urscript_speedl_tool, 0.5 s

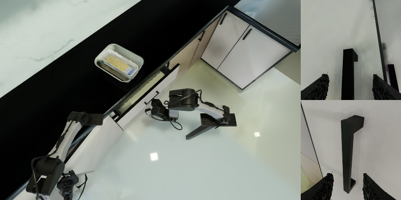R 32 1087 405, -40 54 74, -41 -83 38, 36. L -509 1109 -81, -39 76 51, -80 -1 -60, 53. Camera 1358, 0 93 36, 100 0 0

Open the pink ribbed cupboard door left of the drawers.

speedl(in_tool([0.001, 0.001, 0.000, 0.00, 0.00, 0.00]), a=5) # right
rq_move(157) # right
speedl(in_tool([0.001, 0.000, -0.001, 0.00, -0.01, 0.00]), a=5) # left
rq_move(115) # left
